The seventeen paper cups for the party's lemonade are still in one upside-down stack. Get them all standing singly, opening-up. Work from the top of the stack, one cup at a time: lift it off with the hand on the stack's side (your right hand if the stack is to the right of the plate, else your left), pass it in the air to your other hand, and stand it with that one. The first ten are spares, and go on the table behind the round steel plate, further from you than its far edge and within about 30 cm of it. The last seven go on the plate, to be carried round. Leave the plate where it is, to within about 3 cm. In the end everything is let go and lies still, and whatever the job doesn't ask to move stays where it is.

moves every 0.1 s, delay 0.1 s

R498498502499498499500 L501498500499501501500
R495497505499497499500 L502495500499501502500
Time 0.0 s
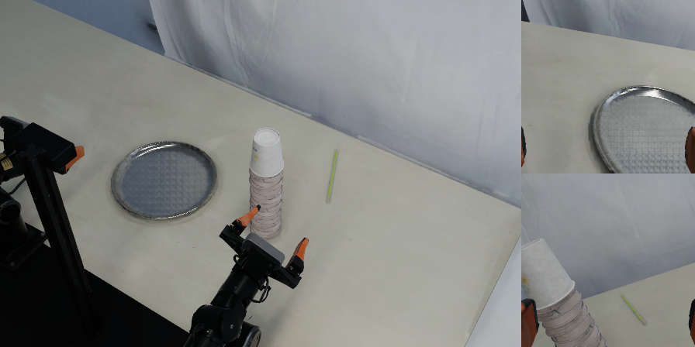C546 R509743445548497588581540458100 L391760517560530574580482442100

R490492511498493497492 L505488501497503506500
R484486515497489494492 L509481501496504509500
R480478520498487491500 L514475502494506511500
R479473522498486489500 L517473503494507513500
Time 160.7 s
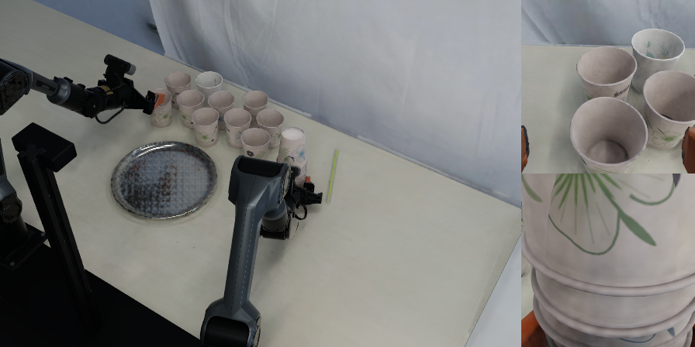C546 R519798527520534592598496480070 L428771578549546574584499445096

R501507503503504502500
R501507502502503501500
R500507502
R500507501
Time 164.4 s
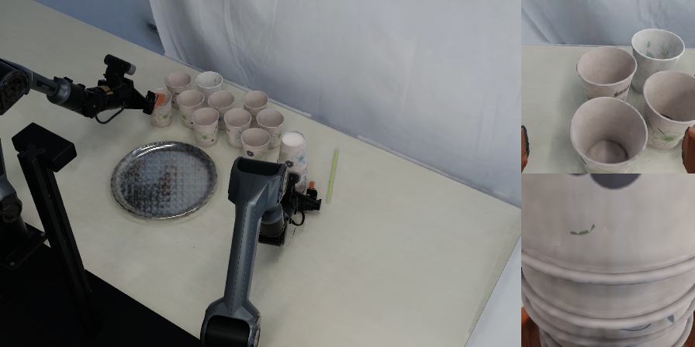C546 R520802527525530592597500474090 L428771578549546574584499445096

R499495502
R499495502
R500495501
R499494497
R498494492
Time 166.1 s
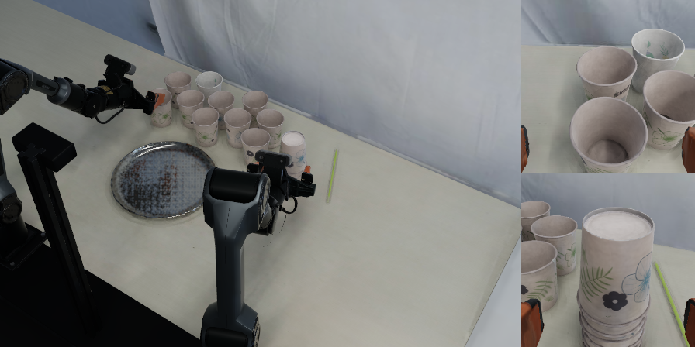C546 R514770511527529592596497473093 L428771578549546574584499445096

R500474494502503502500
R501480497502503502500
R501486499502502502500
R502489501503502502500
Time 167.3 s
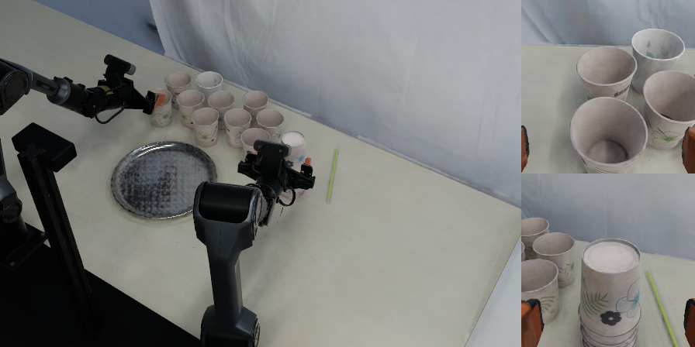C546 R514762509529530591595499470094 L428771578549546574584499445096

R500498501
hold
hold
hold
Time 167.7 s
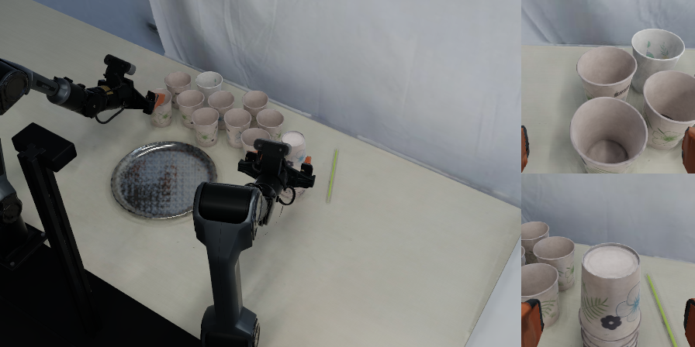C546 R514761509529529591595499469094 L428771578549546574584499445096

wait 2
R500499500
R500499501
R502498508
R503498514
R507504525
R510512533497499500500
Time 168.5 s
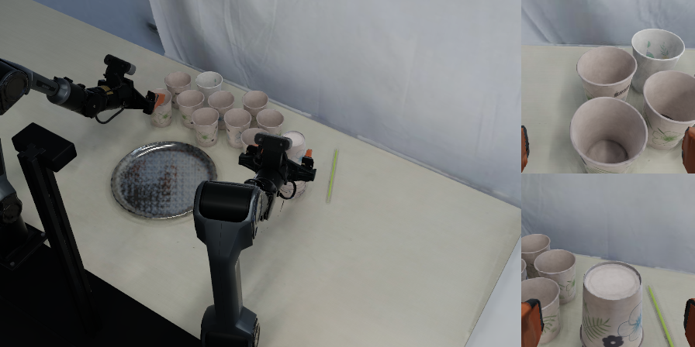C546 R515758513530525592595500469094 L428771578549546574584499445096

R508515528496499500500
R509516526496500500500
R511516527497500500500
R510515523497500500488
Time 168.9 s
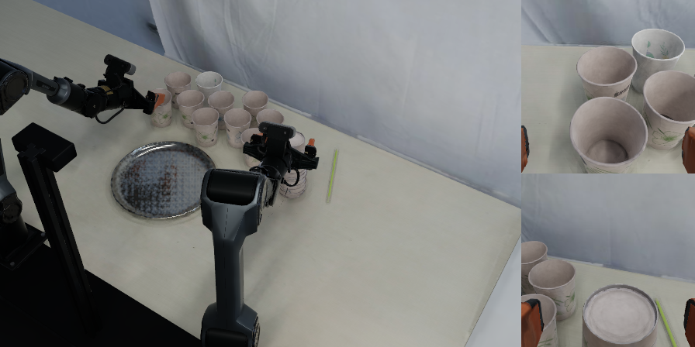C546 R517760523529526592595500470094 L428771578549546574584499445096

R509514516497500500488
R505511508497500500483
R504509503497500500488
R503509500497499500473
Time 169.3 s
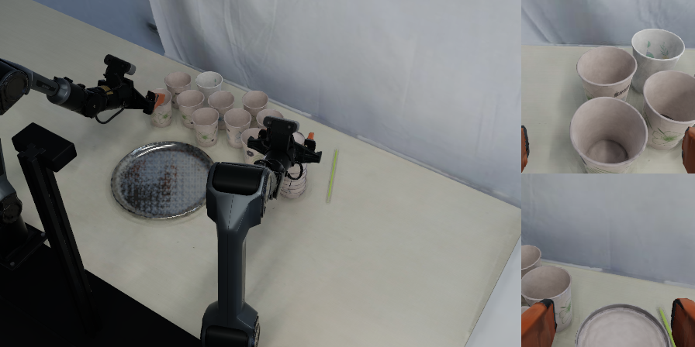C546 R519762529529526592595500470074 L428771578549546574584499445096

R502508499497499500478
R502508499497500500490
R502508499497500500500
R502508499497500500500
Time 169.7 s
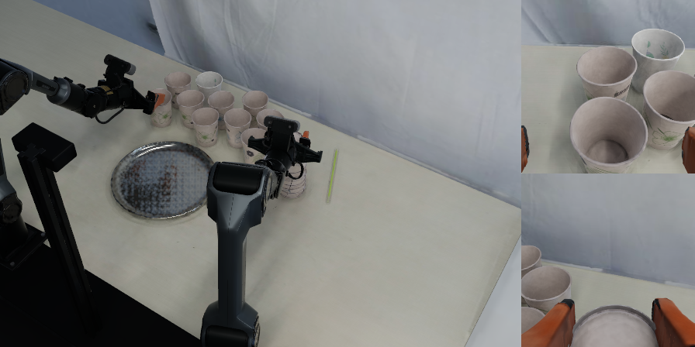C546 R519762529529526592595500470051 L428771578549546574584499445096

R501507498
R500498498
R500490499
R500475498
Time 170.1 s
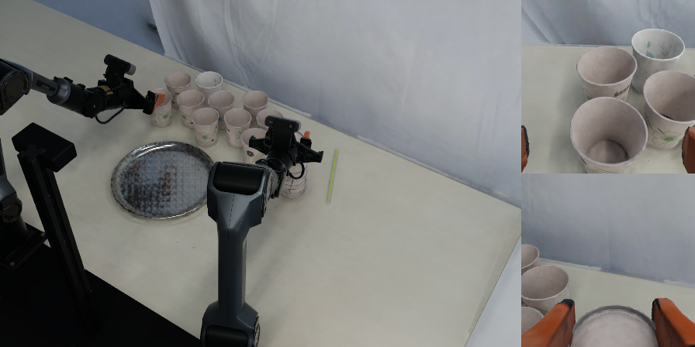C546 R520763529529527592595501470051 L428771578549546574584499445096

R500461498
R500451499
R501446500
R501446499
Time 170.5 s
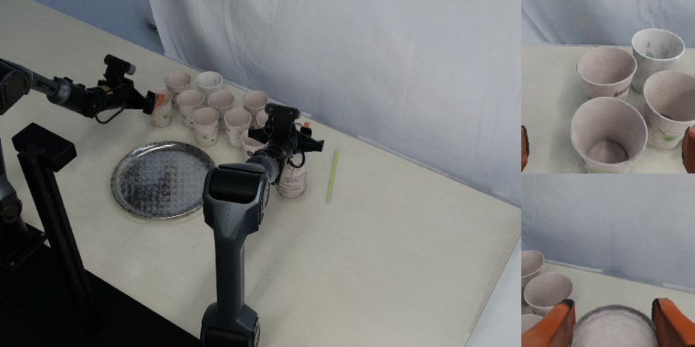C546 R519756529528531591596500471051 L428771578549546574584499445096

R501456498
R498466499503501502500 L503498497499501498500
R495474500504501504500 L505497494498501496500
R490484503507502510500 L514493484494500490500
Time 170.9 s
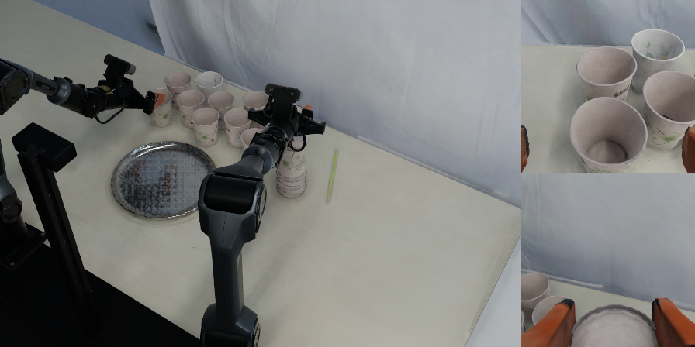C546 R519743529528530591595501470051 L428770578549546574584498445096

R484490505510502515500 L523490475490500486500
R482494506512503517500 L529487468489501484500
R483496506512503517500 L530487467489501484500
R487500504510503515500 L525489471490501486500
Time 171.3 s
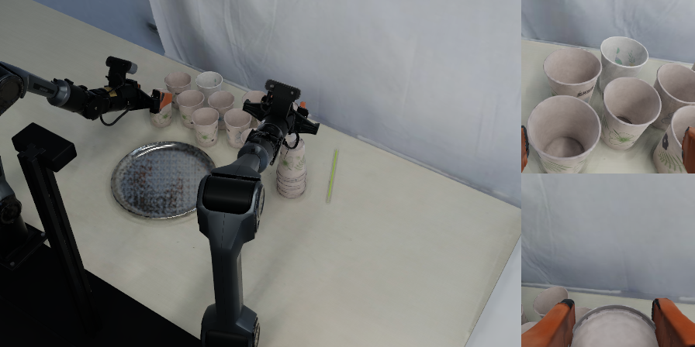C546 R515741531527528592593517468051 L435766570556544570582481446096

R488502504509503515500 L525489471490500487500
R487502504510503516500 L526488470489499486500
R488501504509503514500 L524489472490499487500
R487501504510503515500 L524489472490499486500
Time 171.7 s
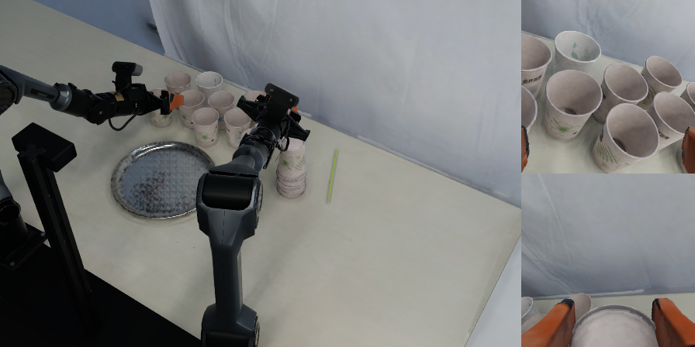C546 R512742532525525593589533467051 L442763562562543566578466448096

R486501504510503516500 L525488470489500485500
R488500503509503514500 L521490476491500487500
R487502503510503516500 L520489477490500485500
R485503504511503518500 L521487477489499483500
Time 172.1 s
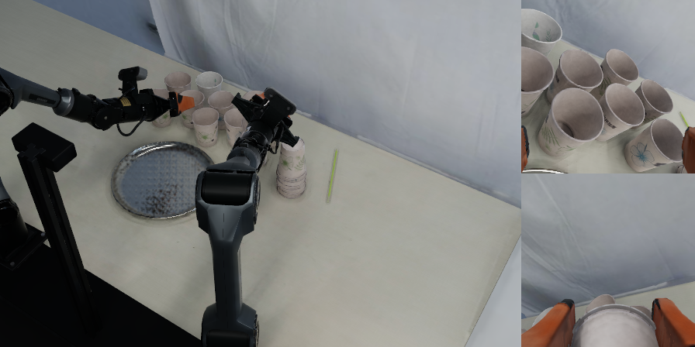C546 R507745534524522595579552468051 L451759552569540561571448453096

R483504505512504520500 L522486476488499480500
R482504505512504521500 L521486477488500479500
R483503505513504521500 L518488481487500479500
R484503504513504521500 L517489482488500479500
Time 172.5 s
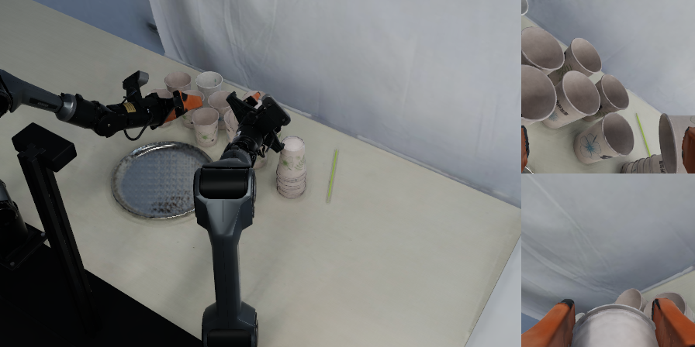C546 R502747536524517596565571471051 L457756544575533557559428463096

R485502504513504521500 L515491484488501480500
R486502503512504521500 L514494485488501480500
R488501502512504521500 L512496487488501481500
R489499502512504521500 L511497488488501481500
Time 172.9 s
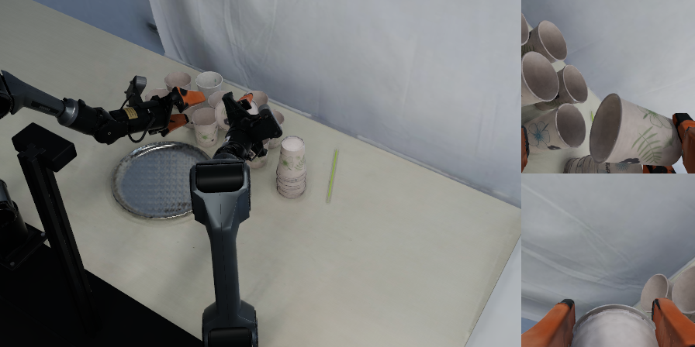C546 R496750538525512596545587478051 L461752540581522554540412475096

R493497501510503515500 L508499492492501487500
R494495500510503515500 L508499493492502487500
R494494501511504516500 L508499492491502485500
R496493500509503512500 L506500493493502489500
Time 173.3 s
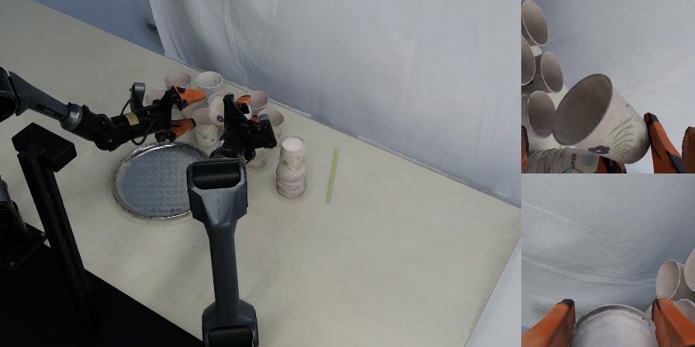C546 R494752539526509596526595484051 L464751538584513553524404486096

R496493501510503514500 L506500493492502487500
R495492501512503516500 L506500493492502485500
R495492501512504516500 L507500492492502485500
R495493501510504514500 L506500492493502488500
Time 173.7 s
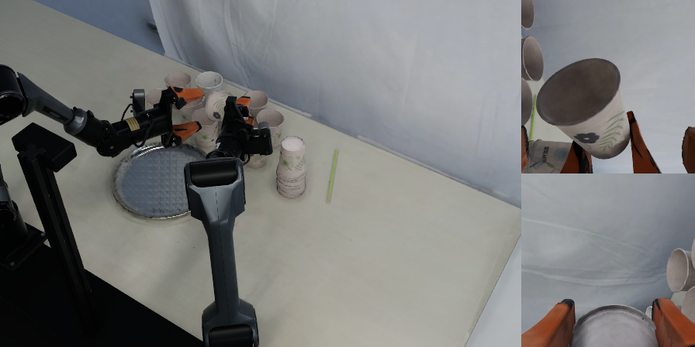C546 R493753539528507596509599490051 L465751537585505552508400496096

R497491501507502508500 L505500494496501493500
R499490500505501504500 L503501496498501497500
R499490499504501501500 L502503498
R499490499504501500500 L501503499
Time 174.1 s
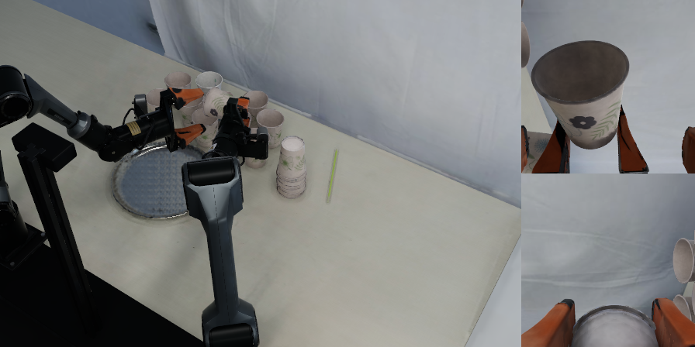C546 R491754540530505595500600494051 L466750535586500551500400500096

R500490499504501500500 L501503499
R500490499504501500500 L501503499
R500492500503501500500 L501503499
R499494500 L501502499
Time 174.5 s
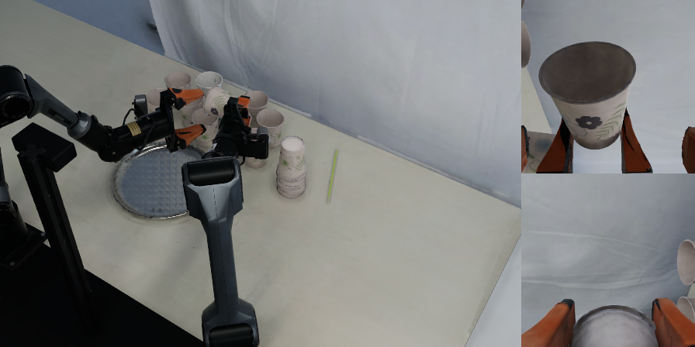C546 R492753540530504595500600496051 L466750535586500551500400501096

R499496500
R499498500
hold
hold
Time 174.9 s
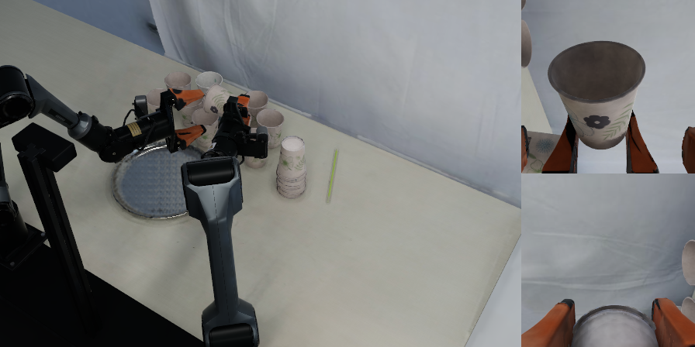C546 R491752540531503595499600498051 L466751535586500551500400501096

hold
L500501501
L499502502
L502503509
L505504515
L517502522
L527498526
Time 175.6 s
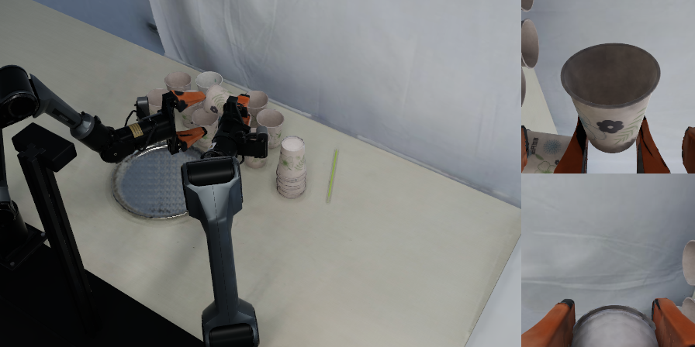C546 R491752540531502595499600498051 L467753537587502550501400501096

L530496524
L527496521
L519497516500499500486
L513497512500499500486
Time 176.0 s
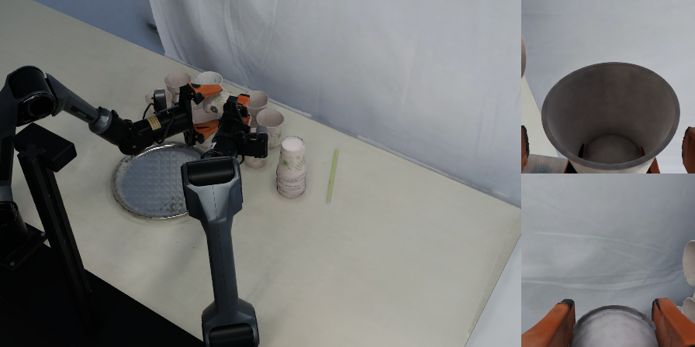C546 R491752540531502595499600498051 L476753543587500550500400501093

L507498508500499500471
L503497506500499500478
L501497505500499500489
L501499505500500501495
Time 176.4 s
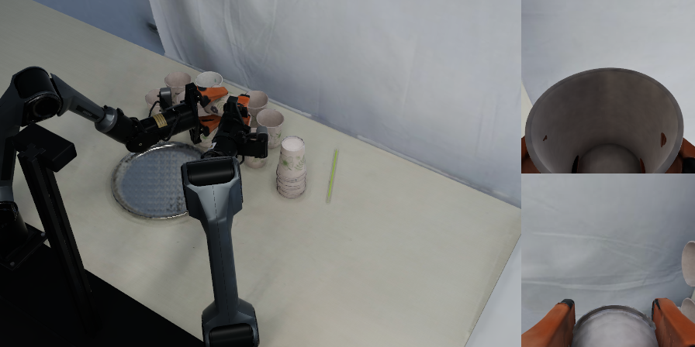C546 R492752540531503595500600497051 L479753545587500550499400501066

L501499505500500501495
L501499505500499501495
R500499499501500500540 L500499505500499500505
R499499499501500500540 L499499504
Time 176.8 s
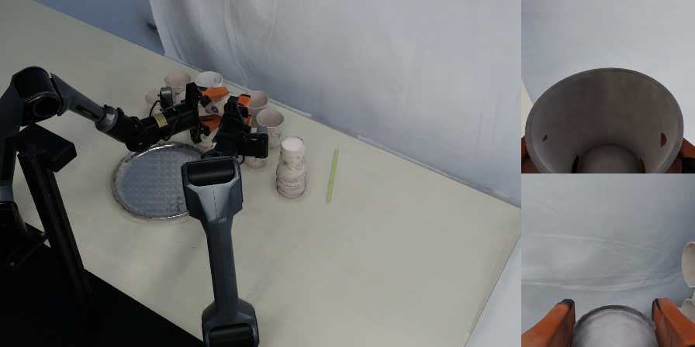C546 R492752540531503595499600498058 L479753545587500550500400501066

R499500491499499498526 L494499505502500502500
R499502484497499495507 L491498506504500503500
R500505475493498489500 L486498506509502508500
R502507470491497483500 L482497504513503513500
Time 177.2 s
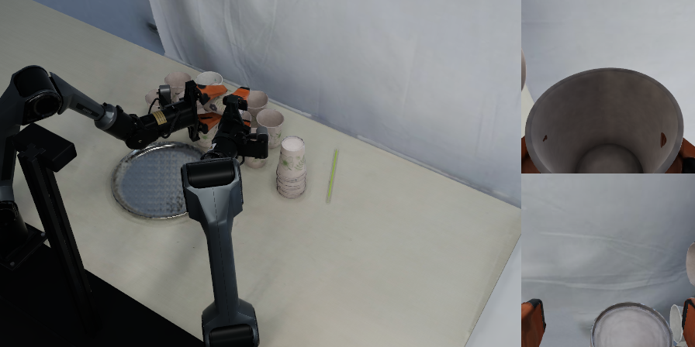C546 R492750537531502595502600498091 L477753548586502551503400499066

R506507468489497479500 L480499500516504516500
R509507468488496478500 L479500497517504518500
R519506472488497477500 L480501492517504518500
R524508476487497478500 L481501488517504518500
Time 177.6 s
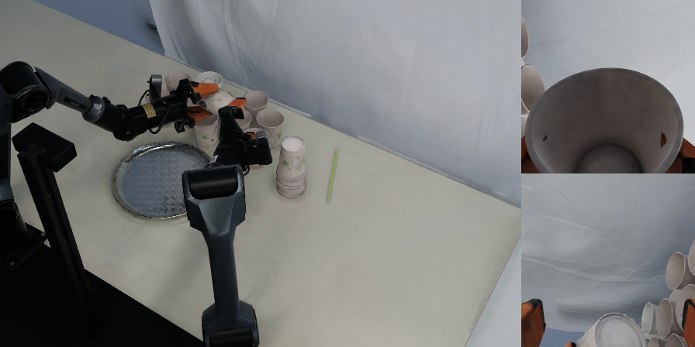C546 R493749527527504596523597490091 L471753549587509549519403483066

R527511478486497478500 L482501485517504518500
R527512479485497478500 L481501485517504518500
R527512479485497478500 L482505486517504518500
R527512479485496478500 L483509487517504518500
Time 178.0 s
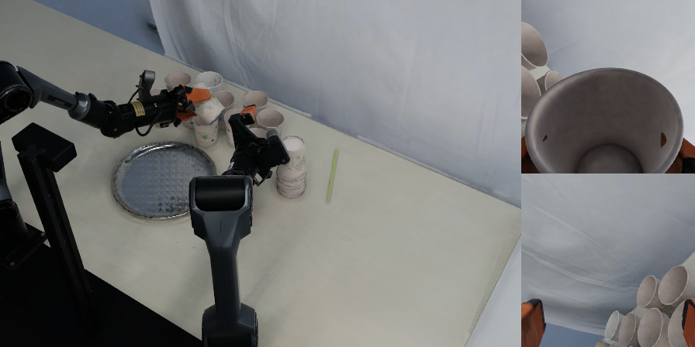C546 R501748520525508596545587480091 L466753546586518547536413466066

R526514479485496478500 L485513488516504518500
R524517480485497478500 L486515489516504518500
R519522484485497478500 L488517490516504517500
R515525487485497479500 L489518491516504517500
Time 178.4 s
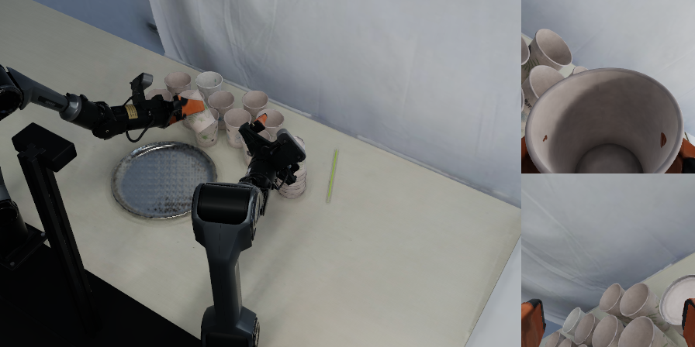C546 R510749514524514596566570473091 L461757544584526548551430449066

R510527490486497479500 L492517491516504517500
R508528492486497479500 L493516491516504517500
R506527493485497479500 L495514492516504517500
R505527495485498479500 L495512493515503516500
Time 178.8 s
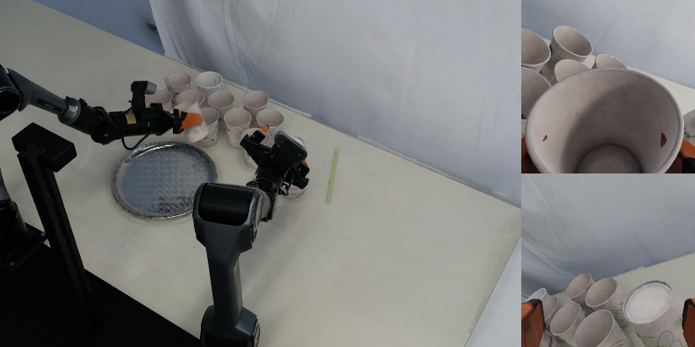C546 R512753512524519595581550470091 L458762542580534549560452436066

R504523495488499486500 L496508495511502511500
R504523496488499486500 L496508495511502512500
R503523496487498485500 L496509495512503513500
R502522496489499488500 L497508495509503511500
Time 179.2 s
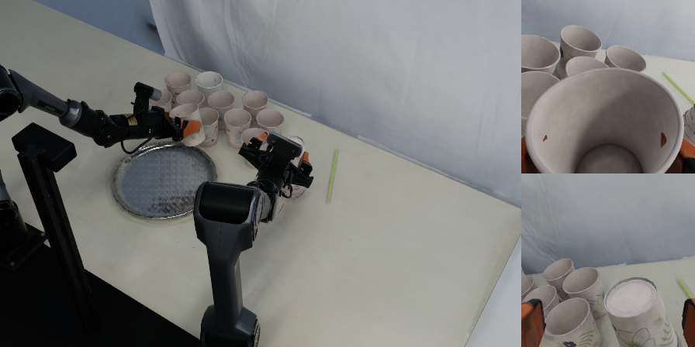C546 R513756511525523594590529469091 L458765542576538552564471428066

R502521496488499487500 L498507495510503512500
R502520497488499485500 L498508496511503513500
R502520497488499485500 L499507496512503513500
R502518498489499487500 L500506497510502511500
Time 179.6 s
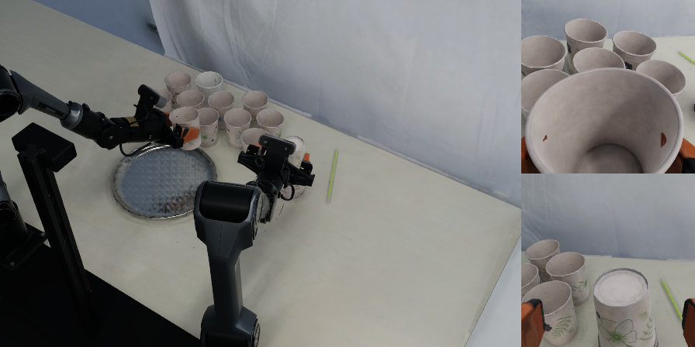C546 R513759511527526593594513469091 L457767541573542554564487424066

R502515498492500493500 L501503498506501506500
R502513498494500497500 L502501498503501503500
R502511499496500500500 L502500498
R501511499496501501500 L502499497
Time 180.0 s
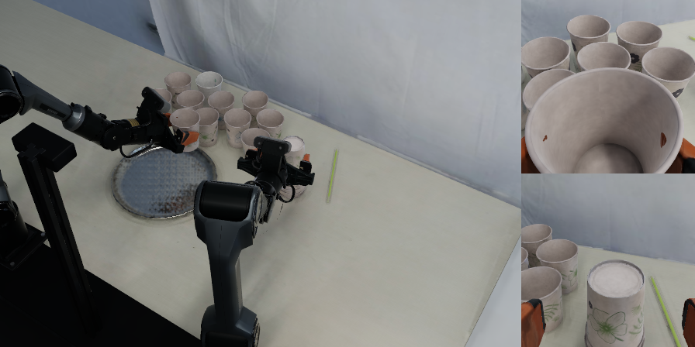C546 R514761510528529592595500470091 L456768541570544556563500422066

R501510499496501501500 L502499497
R501510499496501501500 L502499497
R501508499 L501499498
R501505500
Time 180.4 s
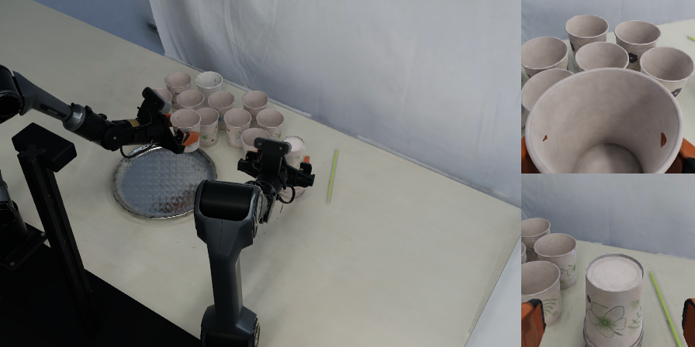C546 R514763510529531591595500470091 L457769540570544556563500422066

R500502500
hold
hold
hold
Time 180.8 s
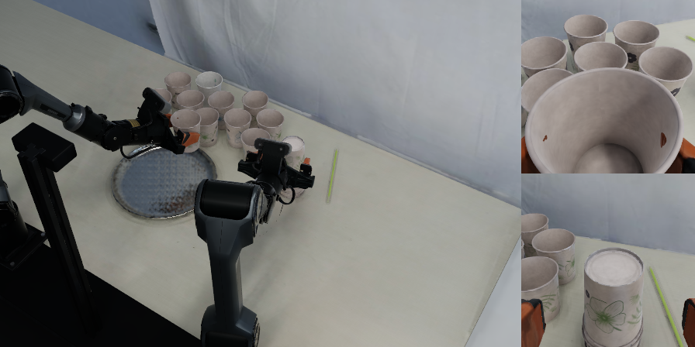C546 R514764510529532590595500469091 L457769540570544556562500422066

R502502506 L500506500
R504504512 L500514501501499499500
R507508522 L500528502
R510510530 L499540501501500499500
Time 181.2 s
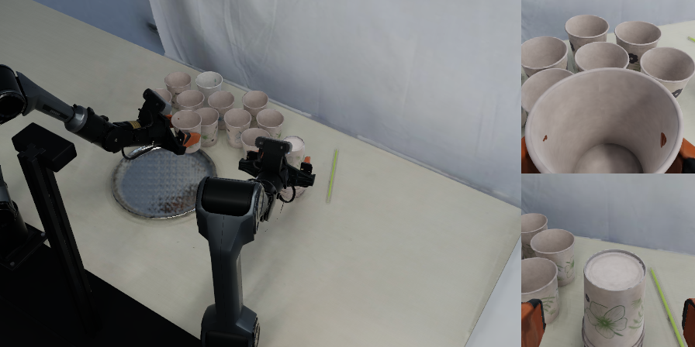C546 R514764512529532590595500469091 L457769541570544557563500422066

R509508527 L498537500
R510507526 L498535500
R511508527 L499534500501501498500
R510507523501500500491 L498530500
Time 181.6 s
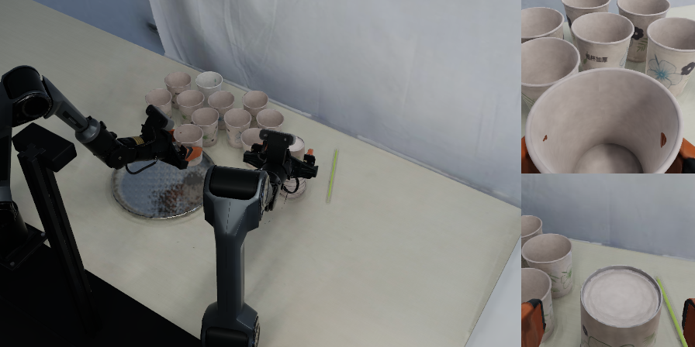C546 R517768522529532590595499470091 L458782541570543557563500423066

R508506516501500500491 L497523499
R506503508501500500485 L497513499
R504500504501500500489 L497507499
R503498501501500500471 L497504499499500500518
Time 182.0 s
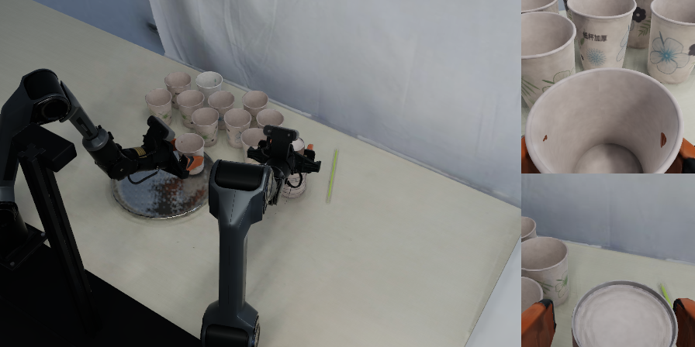C546 R519771528529532590595499470075 L458789541571541557563500422066

R503498500501500500476 L497504498499500501518
R503498500501500501488 L497504498499500501511
R502498500501500501494 L497504499
R502498500501500500494 L497504499
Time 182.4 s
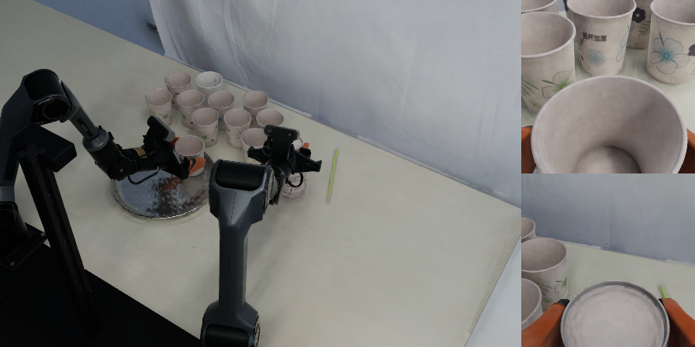C546 R519771528529532590595499470055 L458789541571541557563500422083

R501499500500500500494 L497503499
R501499500500500500504 L499502499
R500491500 L494498495
R500482500 L490495492
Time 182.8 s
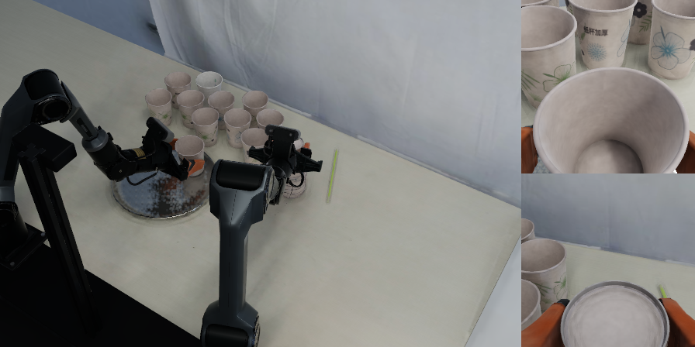C546 R519770528528532590595500470055 L457790541570542557563500422084

R500469499 L485489488500500499505
R500458499 L483483486501500498505
R500456499 L483480484
R500453498 L487476488501500498508
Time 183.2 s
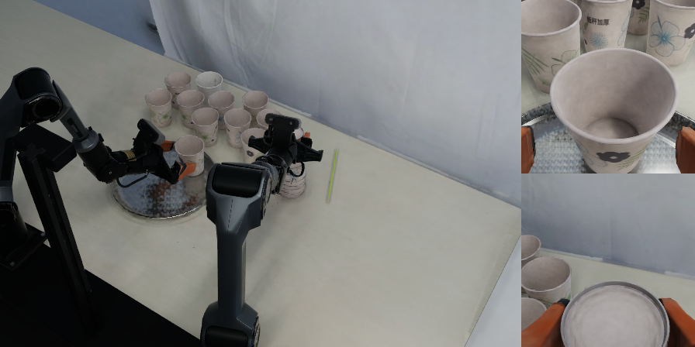C546 R519761529528532591596500471055 L451788537570543556563500422088

R501451497 L492471493501499499508
R499460498500501502500 L497467497499499498500
R496472499502501504500 L499466498497499497500
R491489500504501511500 L501468499492498492500
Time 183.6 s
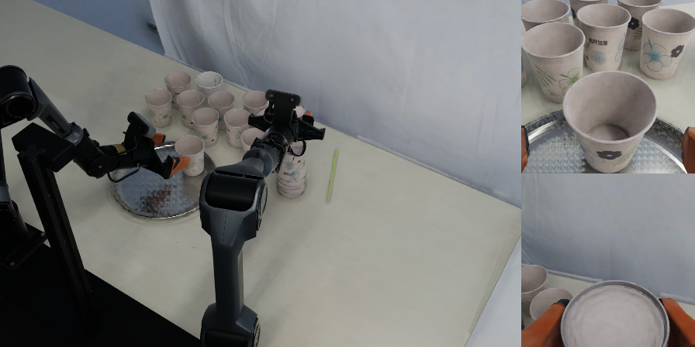C546 R519746529528531591595501470055 L449779534571541557563498422096

R486499502506501516500 L503468500489497487500
R482502504509502520500 L505468502486496483500
R480504504510502521500 L506467501485497482500
R481507504510502521500 L507466501485497482500
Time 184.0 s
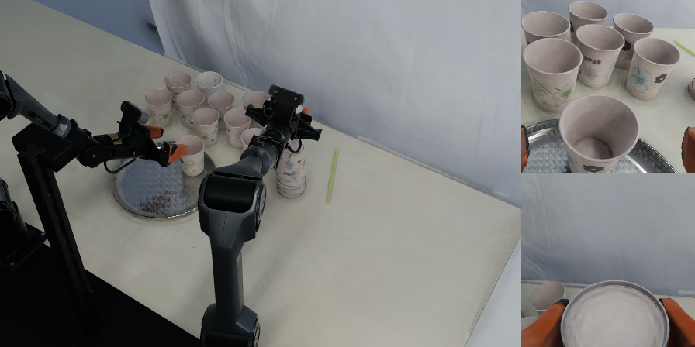C546 R517744530526528592593520468055 L449770533575539554564480426096

R482510504509502522500 L507466501485497482500
R481510504509501521500 L508466501485497482500
R481509504510501521500 L509466501485497481500
R481509504510501521500 L511467500485497481500
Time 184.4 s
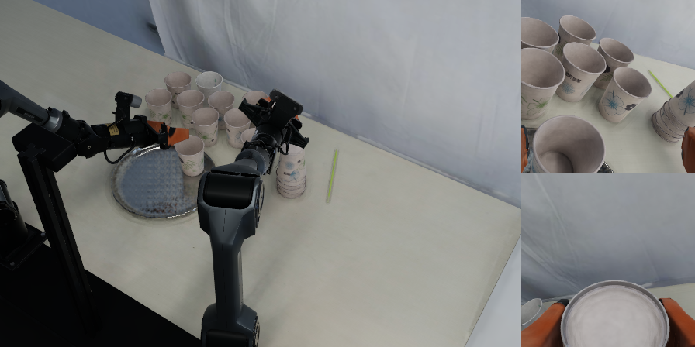C546 R511745532523524594584545468055 L450762533580534551561455434096

R482509503510502521500 L513468499485497482500
R482509503509502521500 L518474498485496482500
R482509503509502522500 L523480497485496482500
R483509503509502522500 L525486496486497481500
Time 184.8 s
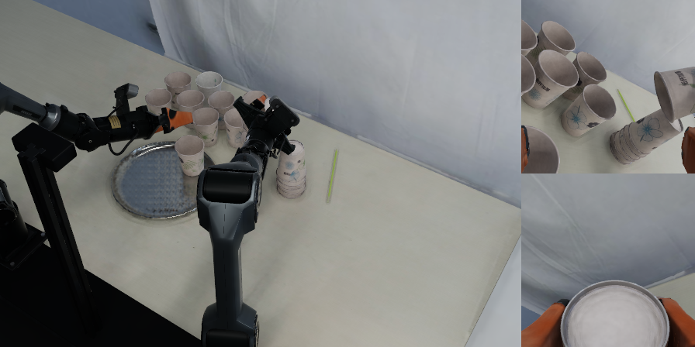C546 R506747533520518596570566473055 L454754533583527549553433447096

R483509503510503522500 L525490498485496481500
R484509502510503522500 L522491498485496480500
R484509502509503522500 L520490499485496480500
R486509502509502522500 L517490499485496480500
